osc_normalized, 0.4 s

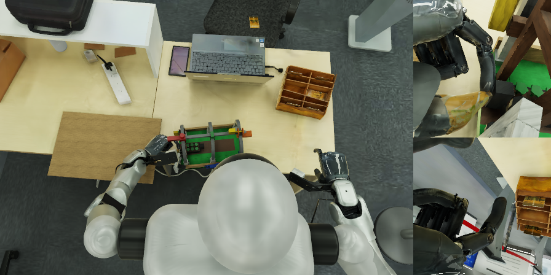R 289 -341 189, 42 5 -91, 90 11 42, 58, tips 24 99 131, 18 162 138, 2 107 74, -19 110 78, -39 109 74. L 368 171 44, -7 -74 -67, -99 12 -3, 2, tips 56 -120 108, 53 -130 124, 28 -105 67, 7 -114 72, -12 -119 68. Camera -21 46 1323, 33 1 -94, 3 -100 0

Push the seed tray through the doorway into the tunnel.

[0.000, 0.000, 0.000, 0.000, 0.000, 0.000, -0.30, 0.000, 0.000, 0.000, 0.000, 0.000, 0.000, 0.000, 0.000, 0.000, 0.000, 0.000, 0.000, 0.000, 0.000, 0.000, 0.010, -0.040, -0.002, 0.000, 0.000, 0.000, 0.94, 0.000, 0.000, 0.000, 0.000, 0.000, 0.000, 0.000, 0.000, 0.000, 0.000, 0.000, 0.000, 0.000, 0.000, 0.000]
